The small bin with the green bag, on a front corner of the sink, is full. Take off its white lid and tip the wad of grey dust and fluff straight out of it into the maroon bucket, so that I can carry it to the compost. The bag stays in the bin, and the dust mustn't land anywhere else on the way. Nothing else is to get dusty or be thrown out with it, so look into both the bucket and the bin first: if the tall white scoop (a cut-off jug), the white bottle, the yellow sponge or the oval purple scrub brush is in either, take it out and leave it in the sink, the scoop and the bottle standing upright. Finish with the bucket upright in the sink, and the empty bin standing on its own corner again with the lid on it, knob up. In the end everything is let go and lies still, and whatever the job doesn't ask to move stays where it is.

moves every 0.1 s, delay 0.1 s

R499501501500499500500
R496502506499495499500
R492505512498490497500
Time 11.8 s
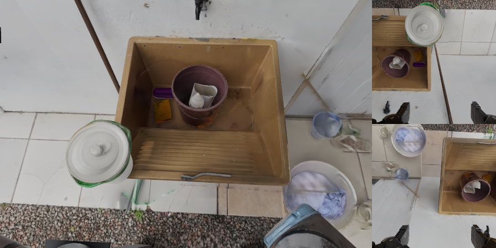C567 R598583311500588547400499502088 L416581317503589546400501504087

R486508521497483495500
R478512531495475493500
R469517540494468491500
R458523549493461489500
R445530557493454488500
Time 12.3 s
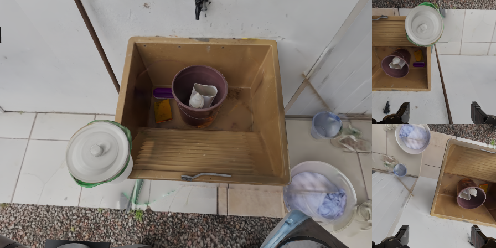C567 R593586318496590543402504482088 L416581317503589546400501504087

R429538563492448486500
R413546566492443485500
R394554566493438483500
R413544550495452487500
R399550546495449486500
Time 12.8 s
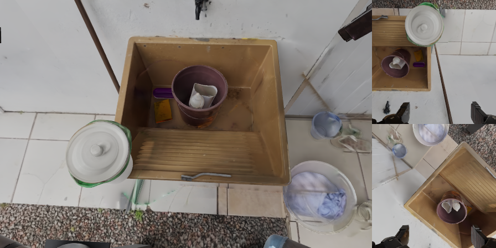C567 R571597337489594531427513433088 L416581317503589546400501504087

R383558540496446485500
R404548529497457488500
R384558524497451486500
R367568514497446485500
R390556509498456488500
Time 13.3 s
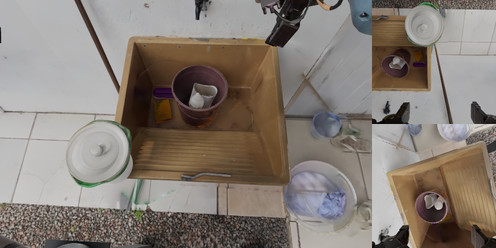C567 R540613348489597521471517406088 L416581317503589546400501504087

R372566498498450487500
R405550495499464490500
R385561484499457489500
R413547485500468492500
R391560472500460490500
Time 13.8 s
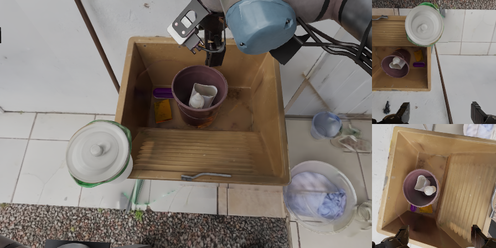C567 R506631348493599515519516403088 L416581317503589546400501504087

R375572457500454488500
R397560462500462490500
R387569448500457488500
R419551459501469491500
R410559446501465490500
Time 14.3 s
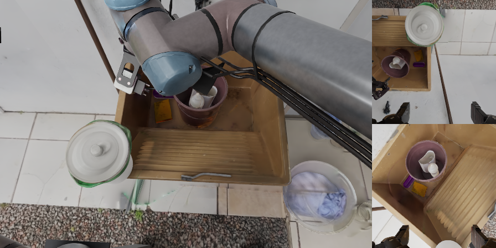C567 R473649338498599513558512420088 L416581317503589546400501504087

R406565435501462490500
R425553445501469492500
R424557437501467492500
R429556434501469492500
R434555433501470492500
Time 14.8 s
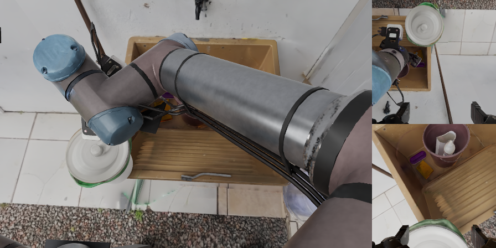C567 R448666321502599514583506445088 L416581317503589546400501504087

R443549438502473493500
R457538452501479495500
R472525468501486497500
R484515481501492498500
R492508490500496499500
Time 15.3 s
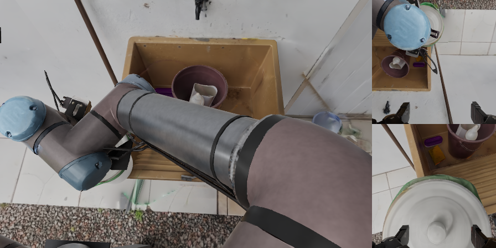C567 R433679304505599516595501467088 L416581317503589546400501504087

R496504495
R498502498
hold
hold
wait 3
R501500501500500500460
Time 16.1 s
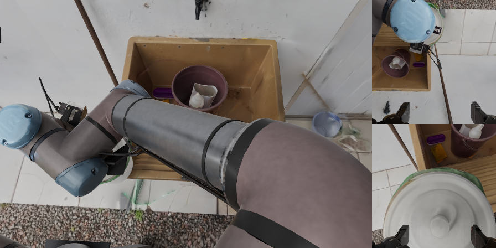C567 R431681303505599516595500470088 L416581317503589546400501504087

R501500502500500500460
R502500503500500500460
R502500504
R502500504500500500470
R502500504500500500486
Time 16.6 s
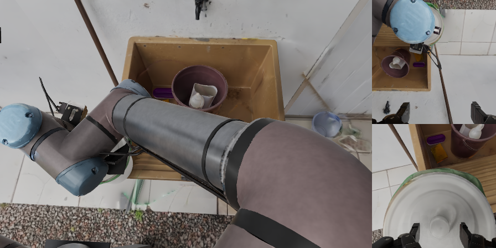C567 R431681303505599516595500470054 L416581317503589546400501504087

R502501503
R501502502
R501503502
R501504501
R501504501
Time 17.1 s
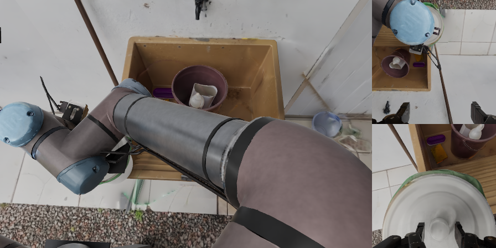C567 R431681304505599516595500470047 L416581317503589546400501504087

R501505501
R501505501
R501504501
R501504500
R501503500
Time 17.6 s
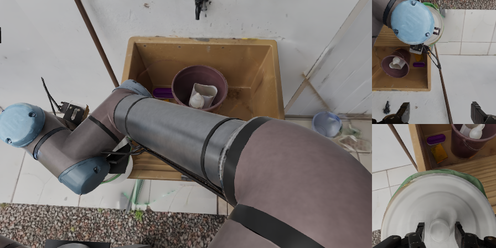C567 R431682304505599516595500470047 L416581317503589546400501504087

R501503500
R501503500
R501503500
R501504500
R501504500
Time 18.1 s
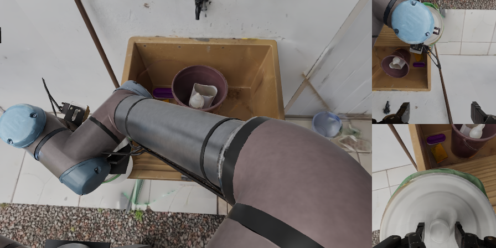C567 R432683304505599516595500470047 L416581317503589546400501504087

R501504501
R500503501
R500503501
R501503501
R500503501
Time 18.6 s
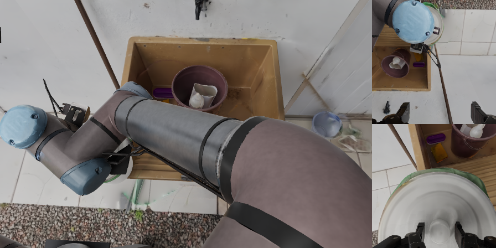C567 R432684304505599516595500470047 L416581317503589546400501504087

R500503501
R501504500
R500500500
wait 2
R501498500
R501497500
R501496500
R501497500
R501497500
R501497500
R501496500
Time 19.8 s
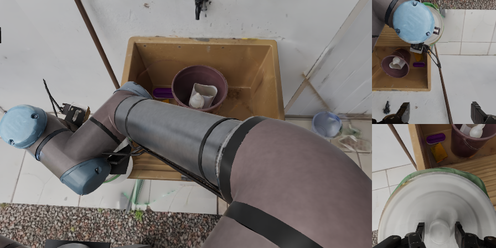C567 R432684304505599516595500470047 L416581317503589546400501504087

R501496500
R501497500
R501497500
R501498501
R501498501501500500460
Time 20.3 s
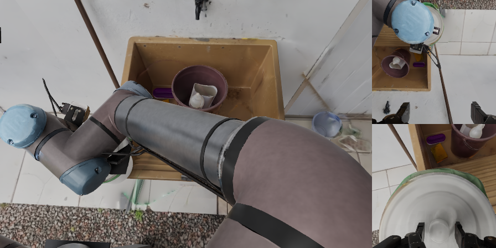C567 R432683304505599516595500470047 L416581317503589546400501504087

R501499501501500500460
R500500500501500500460
R500500500
R500500500500500500465
R500500500500500500471
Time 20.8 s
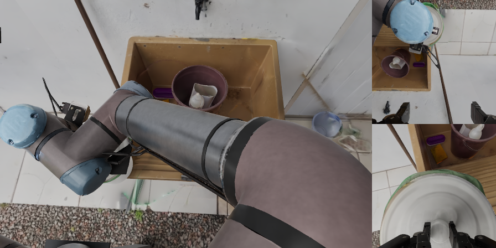C567 R432682304505598517595500470029 L416581317503589546400501504087

R499500500500500500471
R499500500500500500471
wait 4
R501495500
R501489500
R507477499500502500490
R511464499500503500490
R524453499500506500490
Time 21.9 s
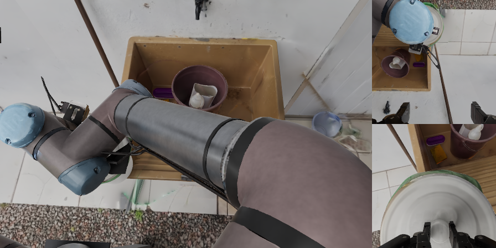C567 R432680304505598517595500470029 L416581317503589546400501504087

R536446499500509500490
R549444498500512500490
R559443497500515500490
R566444496500517500490
R570445496500518500490
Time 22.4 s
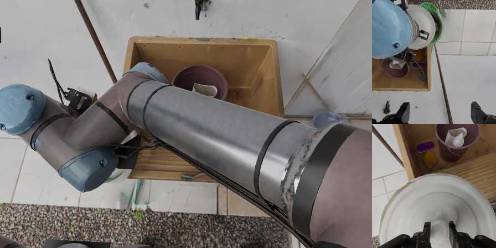C567 R443665303507598516592500461029 L416581317503589546400501504087

R572446495500518500490
R573446495500518500490
R568450495500517500490
R564453496500516500490
R551463496500513500490
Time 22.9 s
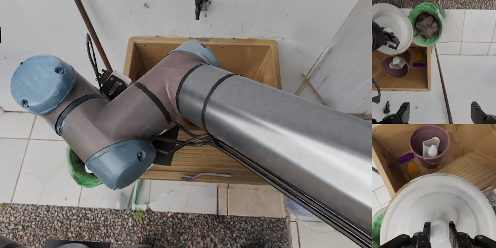C567 R464648302510598514583500444029 L416581317503589546400501504087

R541471497500510500490
R527481498500507500490
R517489499500504500490
R510494499
R505497500
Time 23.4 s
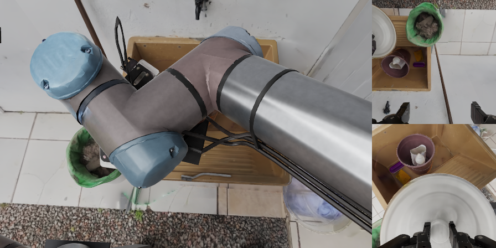C567 R475640301511598513577500437029 L416581317503589546400501504087

R503499500
R502499500
hold
hold
hold
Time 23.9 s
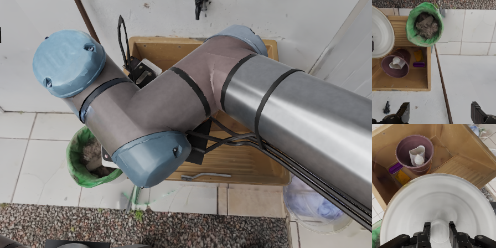C567 R476639301511598513577500436029 L416581317503589546400501504087

hold
R502504503500501500490
R508513510500503500490
R519528521500506500490
R533546534500510500490
R550564545500514500490
R568579552500517500490
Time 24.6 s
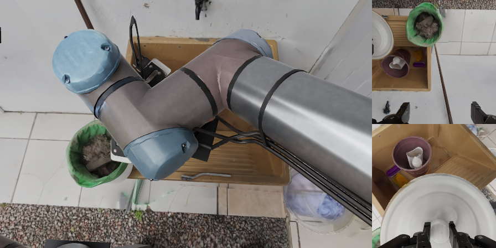C567 R479643304512598513575500433029 L416581317503589546400501504087

R586592553500521500490
R571574540500517500490
R584580535500519500490
R596585528500521500490
R579568520500517500490
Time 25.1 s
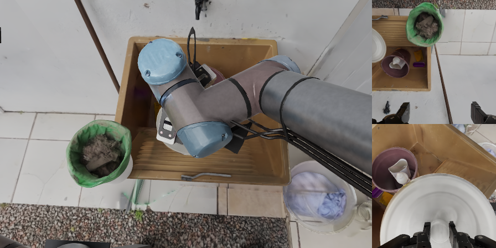C567 R502669320514598511560500420029 L416581317503589546400501504087

R593575512500519500490
R603578501500522500490
R584562497500518500490
R593565487500520500490
R597564475500522500490
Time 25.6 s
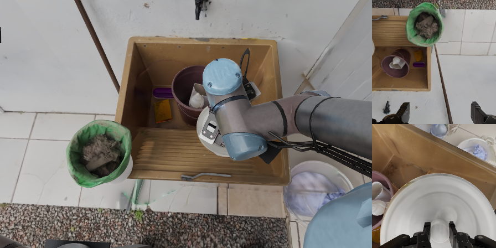C567 R530691324516598508541500409029 L416581317503589546400501504087

R604565462499525500490
R581550466499520500490
R578544458499520500490
R571538452500520500490
R568534446500520500490
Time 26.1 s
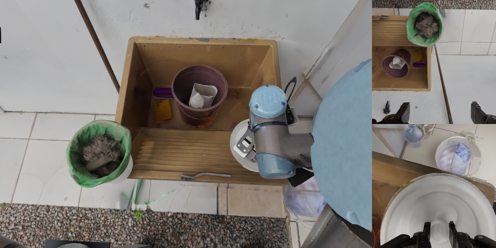C567 R558708315517598504520500402029 L416581317503589546400501504087

R561528444500520500490
R551522447500518500490
R539515455500515500490
R527510466500511500490
R517506478500507500490
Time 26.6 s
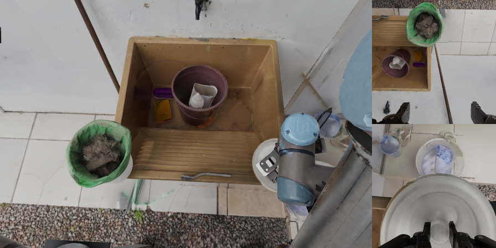C567 R575716300518598500501500400029 L416581317503589546400501504087

R509503487500504500490
R504502493
R502501497
hold
hold
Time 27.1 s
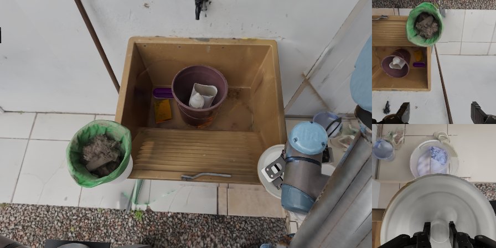C567 R579717295518598500496500400029 L416581317503589546400501504087

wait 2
R500503500
R500506500
R500510500
R500513501
R500514501
R500514501
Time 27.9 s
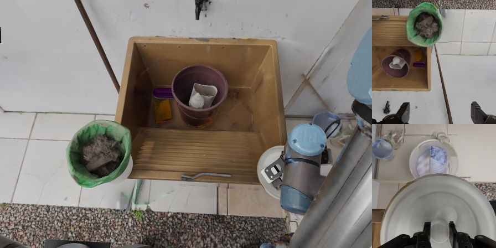C567 R579719295518598499496500400029 L416581317503589546400501504087

R500510501500500500522
R500507501500500500522
R500503501500500500522
R500502501500500500522
R500501501500500500520
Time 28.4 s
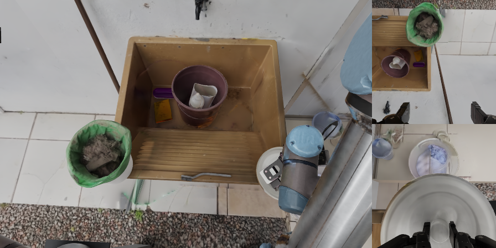C567 R579722295518598499496500400039 L416581317503589546400501504087

hold
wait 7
R500495499
R500490500
R500477500
R500466500
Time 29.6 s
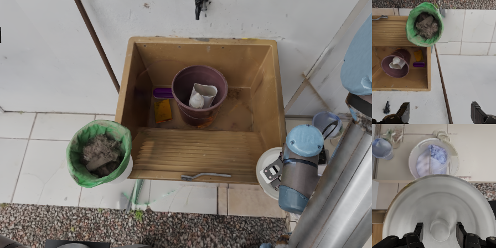C567 R579721295518598499496500400051 L416581317503589546400501504087

R500457500500500500537
R500452500500500500537
R500457499500500500537
R500464499500500500537
R500475499500500500526
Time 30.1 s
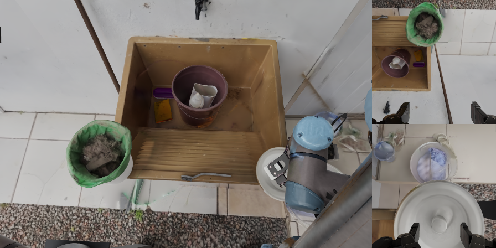C567 R579709296518598499496500400070 L416581317503589546400501504087

R500485499500500500510
R500492500
R500496500
hold
hold
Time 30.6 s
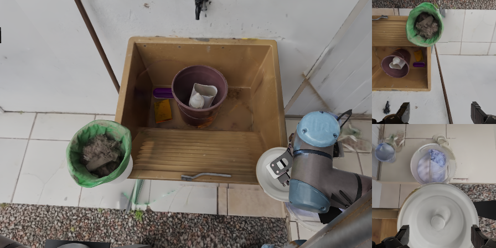C567 R579705295518598499496500400087 L416581317503589546400501504087

L502501503
L506503510499501500500
L514506522498501500500
L524512536496502500500
L536518552495503500500
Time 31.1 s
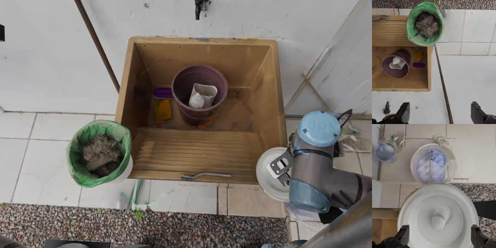C567 R579704295518598499496500400087 L417582319503589546400501505087

L547527566493504500500
L559538578492505501500
L569551588491506501500
L579566595490507501500
L563555574492505501500
